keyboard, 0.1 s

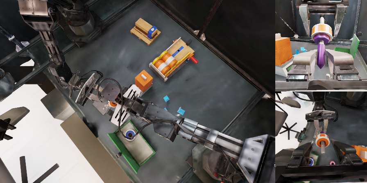R -102 635 156, -60 73 34, 51 1 86, 60. L -135 677 175, 88 -10 -47, -48 0 -88, 14. Camera 793, -1 96 29, 100 1 0

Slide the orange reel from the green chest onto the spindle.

R> d11 r15 s6 L> x14
